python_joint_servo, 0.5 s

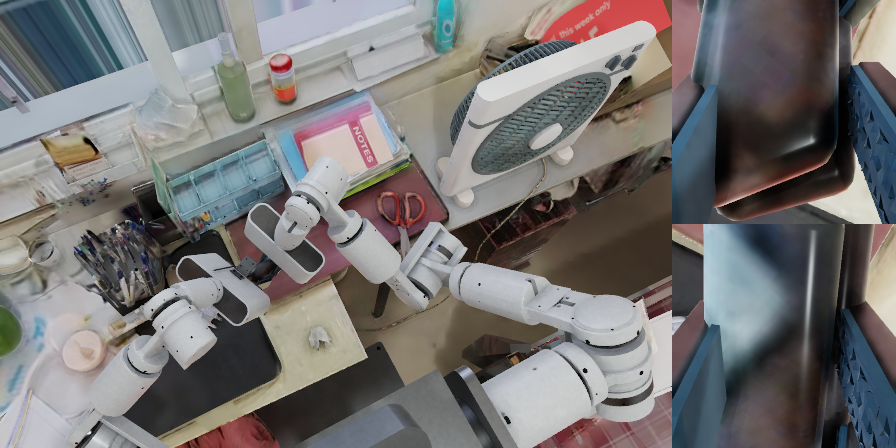R joints -48 107 69 -85 9 115 98, 444 -50 172, 17 21 -96, -89 -38 -24, 28. L joints -126 -103 153 -98 -25 92 -10, 428 -13 173, 22 -47 -86, -91 -41 -1, 31. Camera 62 -8 1217, 35 -18 -92, -45 -89 0
right.servo_j([-0.840, 1.873, 1.207, -1.481, 0.152, 2.003, 1.707])
right.gripper.move(0.028)
left.servo_j([-2.198, -1.792, 2.664, -1.716, -0.434, 1.606, -0.181])
left.gripper.move(0.031)

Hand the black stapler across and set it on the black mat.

right.gripper.move(0.058)
left.servo_j([-2.198, -1.792, 2.665, -1.717, -0.432, 1.607, -0.183])
left.gripper.move(0.021)
